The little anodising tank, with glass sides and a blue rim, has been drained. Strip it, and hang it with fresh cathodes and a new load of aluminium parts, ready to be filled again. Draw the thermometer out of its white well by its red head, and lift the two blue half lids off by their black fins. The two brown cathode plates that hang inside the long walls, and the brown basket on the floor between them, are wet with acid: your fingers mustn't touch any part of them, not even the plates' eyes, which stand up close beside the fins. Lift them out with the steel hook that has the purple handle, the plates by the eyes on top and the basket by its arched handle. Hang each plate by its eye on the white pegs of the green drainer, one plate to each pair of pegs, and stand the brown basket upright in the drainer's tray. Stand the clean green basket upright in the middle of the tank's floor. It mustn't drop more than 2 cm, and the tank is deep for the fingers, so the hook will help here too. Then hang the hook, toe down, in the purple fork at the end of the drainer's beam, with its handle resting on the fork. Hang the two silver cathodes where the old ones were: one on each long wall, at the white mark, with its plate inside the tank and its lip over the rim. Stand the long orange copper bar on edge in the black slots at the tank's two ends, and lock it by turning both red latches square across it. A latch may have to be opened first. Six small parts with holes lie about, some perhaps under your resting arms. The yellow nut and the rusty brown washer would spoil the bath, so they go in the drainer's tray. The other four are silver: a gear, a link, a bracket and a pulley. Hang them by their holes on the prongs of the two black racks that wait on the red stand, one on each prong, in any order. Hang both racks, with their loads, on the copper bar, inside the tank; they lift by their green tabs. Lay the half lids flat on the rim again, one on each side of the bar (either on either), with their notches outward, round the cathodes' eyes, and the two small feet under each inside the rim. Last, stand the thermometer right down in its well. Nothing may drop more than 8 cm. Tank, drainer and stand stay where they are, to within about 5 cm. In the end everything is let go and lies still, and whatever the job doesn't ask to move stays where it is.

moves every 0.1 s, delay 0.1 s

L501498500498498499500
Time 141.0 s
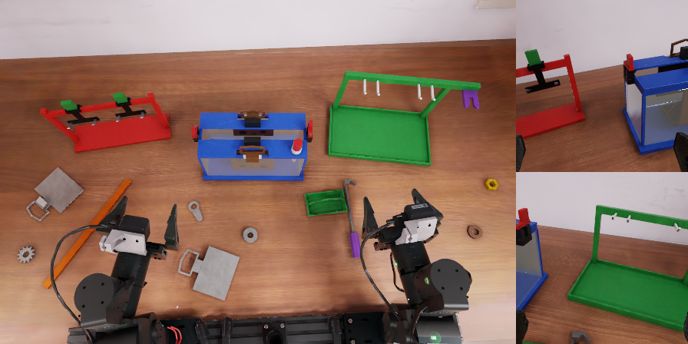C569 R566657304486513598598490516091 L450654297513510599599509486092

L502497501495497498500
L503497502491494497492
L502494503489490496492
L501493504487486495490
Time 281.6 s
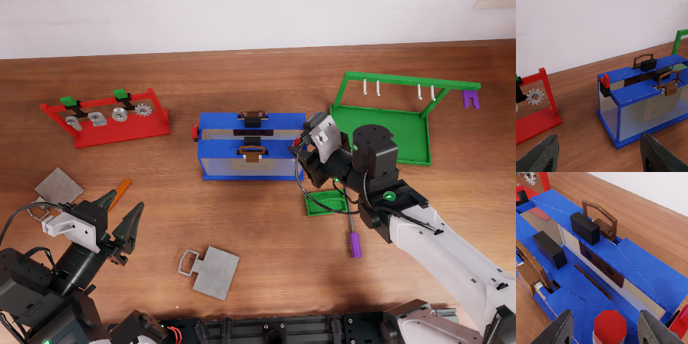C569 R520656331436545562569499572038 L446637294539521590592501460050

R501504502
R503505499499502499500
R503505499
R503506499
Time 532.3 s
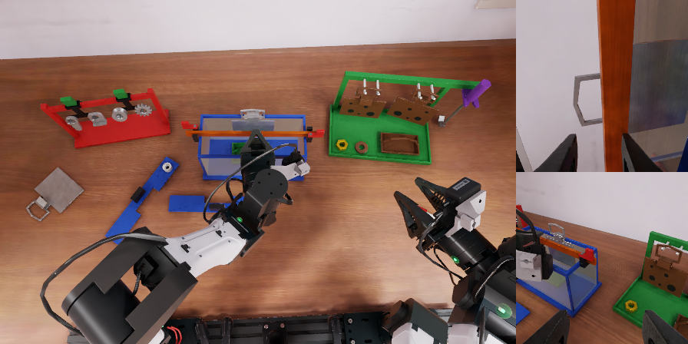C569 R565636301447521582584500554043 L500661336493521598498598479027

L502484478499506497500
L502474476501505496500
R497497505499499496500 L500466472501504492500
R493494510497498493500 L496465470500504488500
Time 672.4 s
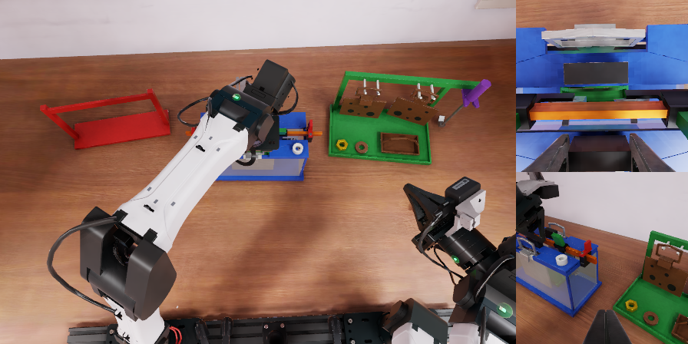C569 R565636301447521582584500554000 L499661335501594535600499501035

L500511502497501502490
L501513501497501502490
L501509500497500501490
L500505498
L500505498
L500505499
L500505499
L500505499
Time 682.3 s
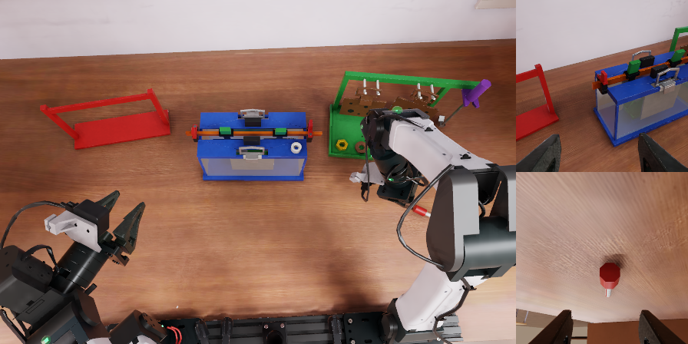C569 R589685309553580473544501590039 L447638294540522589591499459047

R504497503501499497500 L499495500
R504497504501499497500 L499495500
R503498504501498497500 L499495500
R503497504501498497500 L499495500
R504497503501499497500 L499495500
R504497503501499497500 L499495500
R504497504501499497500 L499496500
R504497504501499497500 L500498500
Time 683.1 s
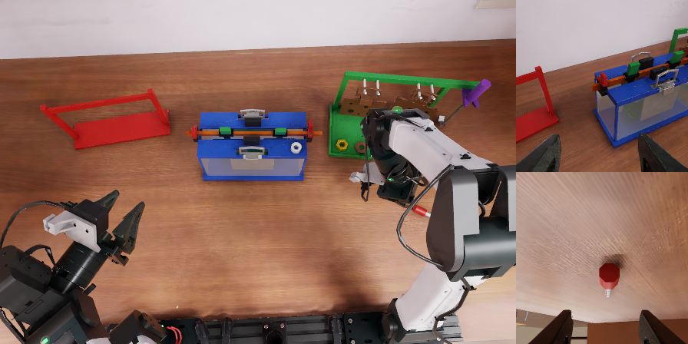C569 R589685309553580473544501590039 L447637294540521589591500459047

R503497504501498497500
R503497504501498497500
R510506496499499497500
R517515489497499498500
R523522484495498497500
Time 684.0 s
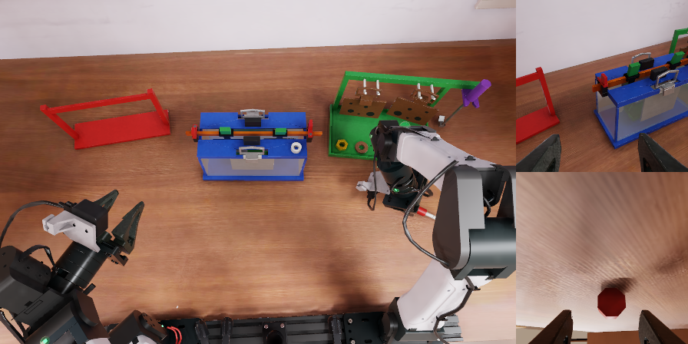C569 R596694305554580473544500590039 L447637294540521589591500459047

R515511490495497496500
R514511490495498496500
R513510490495498497500
R509506494496498497500
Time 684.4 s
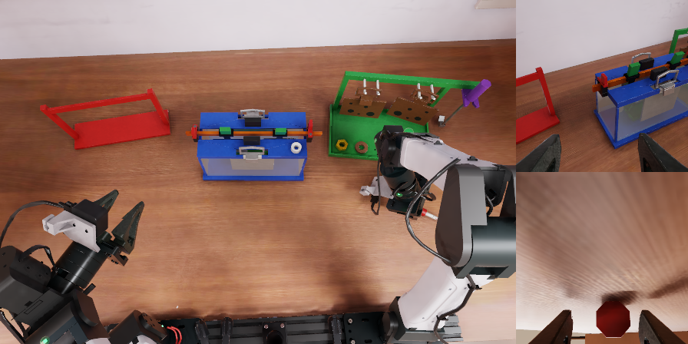C569 R598696304555579473543500590039 L447637294540521589591500459047

R506503497498498497500
R505503499499499497500
R504502500
R504502500
R504502500
R504502500
R504502500
R504502500
R504502500
R504502500
R504502500
R504502500
R504502500
R504502500
R504502500
R504502500
R504502500499499498460
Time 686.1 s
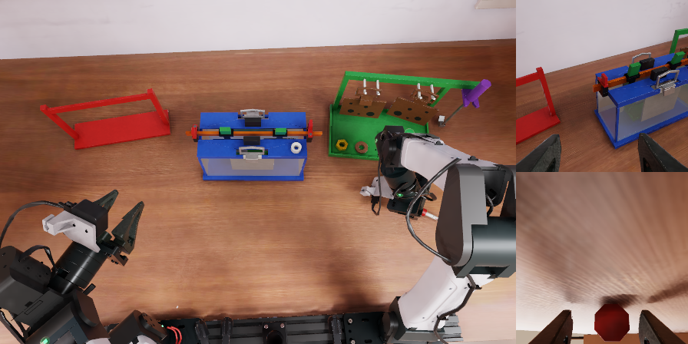C569 R598697304555579474543500590039 L447637294540521589591500459047

R504502500499499498460
R504502500499499498484
R504502500499499498484
R504502500499499498483
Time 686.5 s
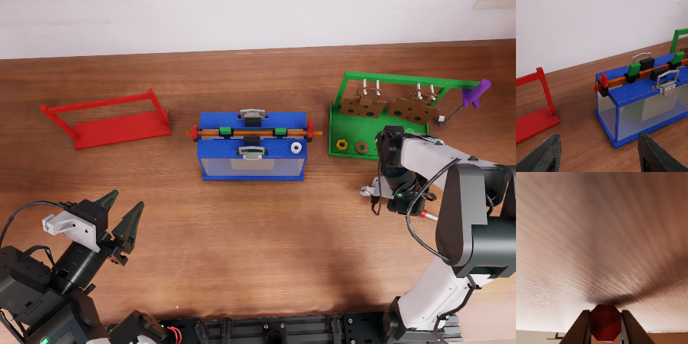C569 R598696304555579474543500590017 L447637294540521589591500459047

R504487503501500498490
R503472506503501498490
R500458508505501499490
R496448510507501501490
R486446514510499506490
R477449516512498512490
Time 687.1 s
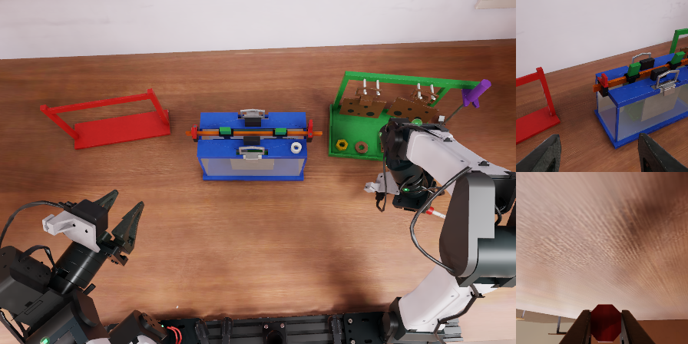C569 R598684305554579473543501590017 L447637294540521589591500459047

R465456516513498519490
R457459516515498523490
R452462516515497526490
R450462515515497527490
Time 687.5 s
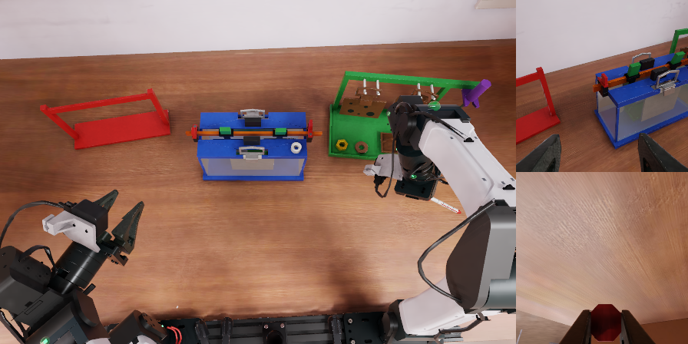C569 R588672310540590484543497590017 L447637294540521589591500459047

R448462514515498528490
R447461513515499529490
R447459512515498529490
R446458512515498529490
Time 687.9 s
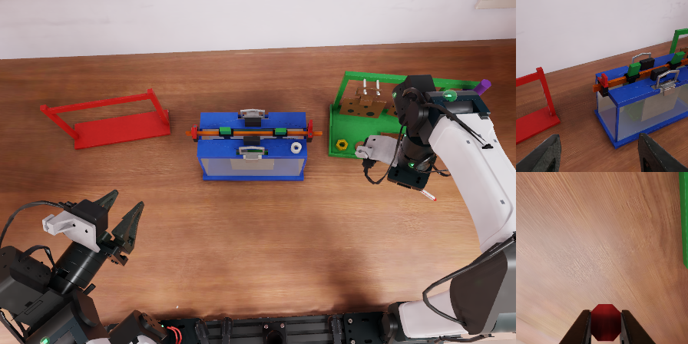C569 R575662315517598497542495590017 L447637294540521589591500459047

R453462509513498526490
R459467507511498522490
R464470505510499519490
R466470505510499518490
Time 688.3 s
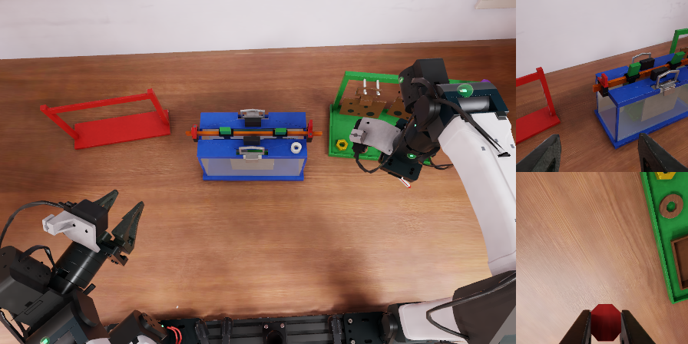C569 R565655318498600507542495591017 L447637294540521589591500459047

R461463507512498522490
R455456509514498525490
R449450511516497528490
R446448510516497529490
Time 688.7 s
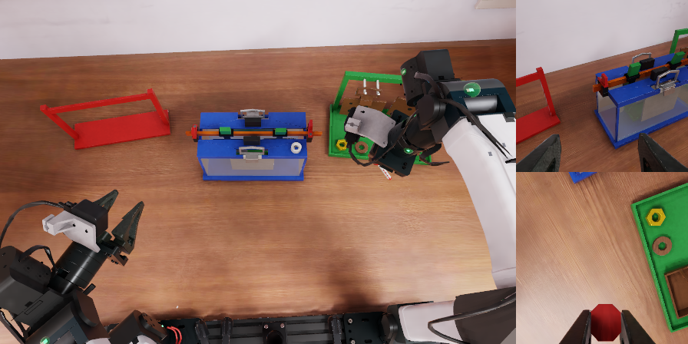C569 R555648321480596517542493590017 L447637294540521589591500459047

R446449507515497530490
R446450505514497530490
R447454502511497530490
R448459498509497530490
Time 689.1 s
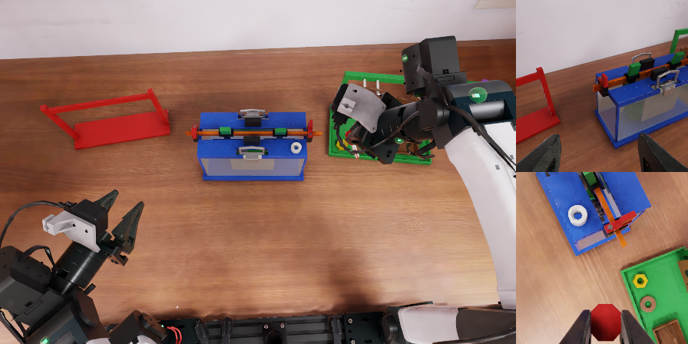C569 R540637327456584531543489590017 L447637294540521589591500459047

R450461496507496529490
R453463493506496528490
R462473491504496523490
R470483488501497519490
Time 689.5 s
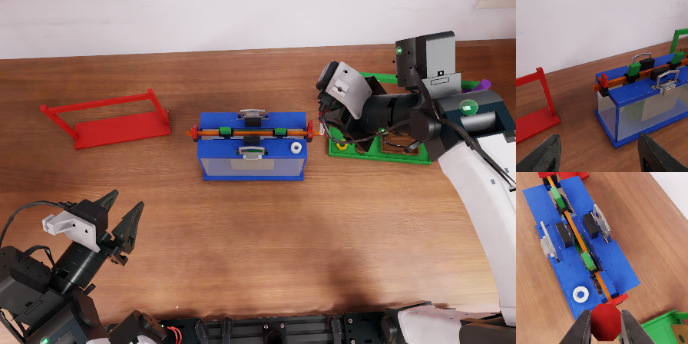C569 R527627332437566540544488589017 L447637294540521589591500459047

R481496486499497513490
R488503486498497509490
R493504486498497506490
R494499487499497505490
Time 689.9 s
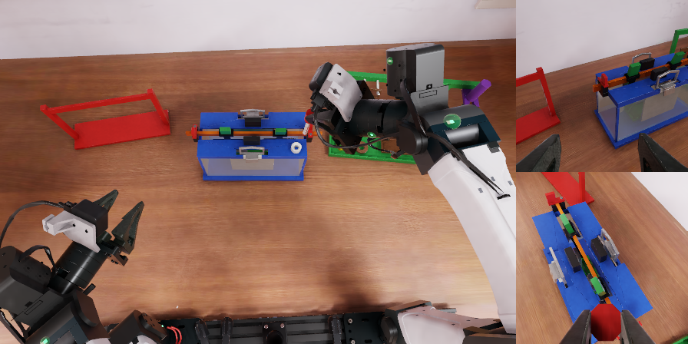C569 R524631331432562540545493589017 L447637294540521589591500459047

R494496488500497504490
R494495489501497504490
R494496489502497504490
R494497489501497504490
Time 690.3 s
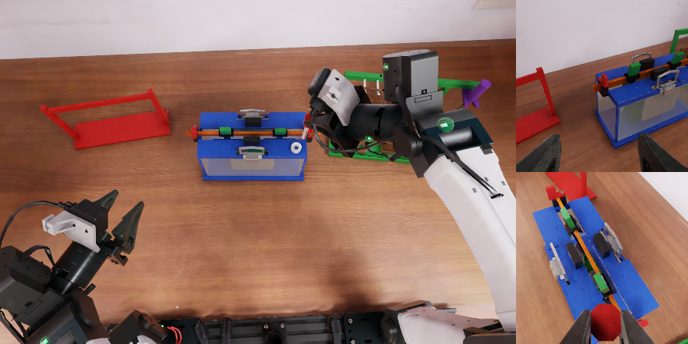C569 R524633331432562539545493589017 L447637294540521589591500459047

R494495490501497504490
R494492493501497503490
R494491492501497503490
R494491492501497503490
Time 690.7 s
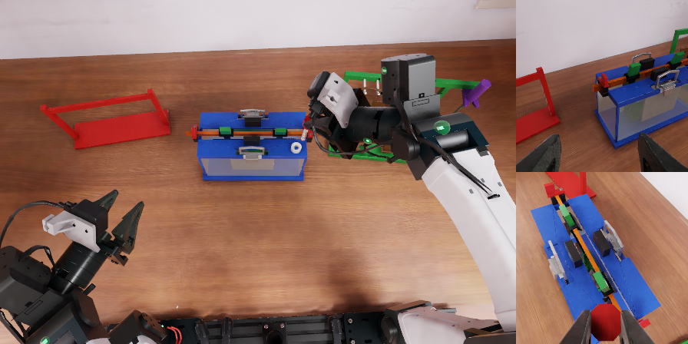C569 R524634331432562539545493589017 L447637294540521589591500459047

R494491492501497503490
R494491492501497503490
R495491492501497503490
R495491493501497503490
R497492494501498503490
R497492495
R498493495
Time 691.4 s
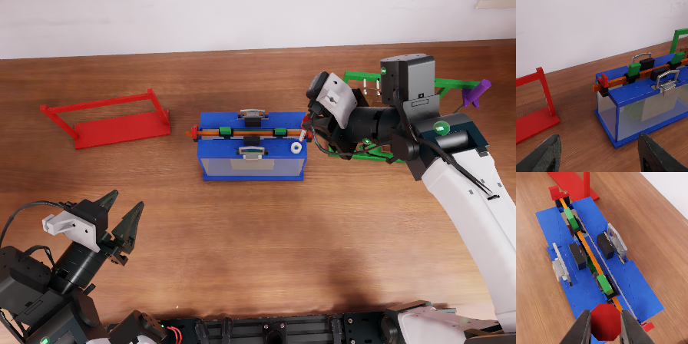C569 R523634330431561538544494589017 L447637294540521589591500459047

R498493495
R498493495
R498493495
R498494495
R498495496
R499498497
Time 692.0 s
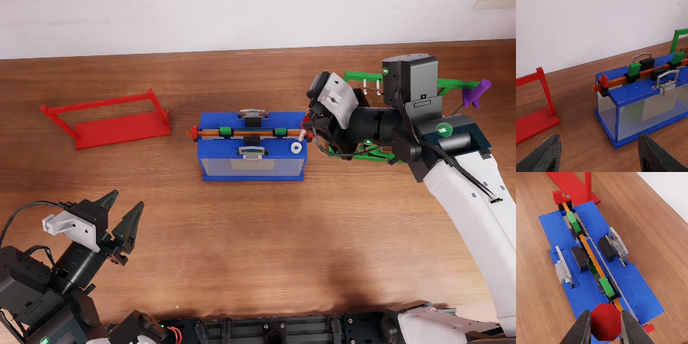C569 R523632329430560539544493590017 L447637294540521589591500459047

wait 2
R498502497499499500490
R497502496
R497501497
R499501498
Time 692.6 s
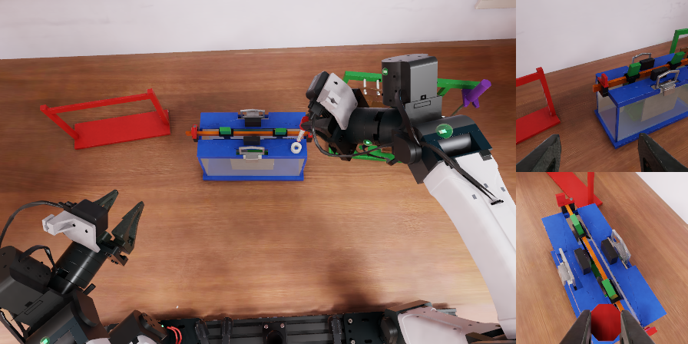C569 R522632329429560538543493590017 L447637294540521589591500459047

R500500499
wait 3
R499507502498500499490
R499513504496500499490
R499517505495500499490
R498521507494500498490
R498524508493500498490
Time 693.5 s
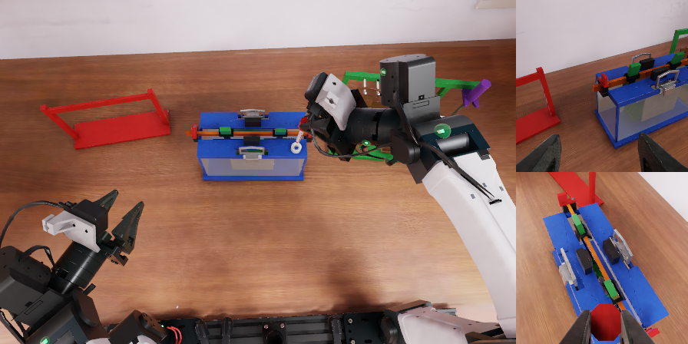C569 R522633329430561537543495590017 L447637294540521589591500459047

R498525508493500498490
R499523507493500498490
R499523507494500498490
R499523506494500498490
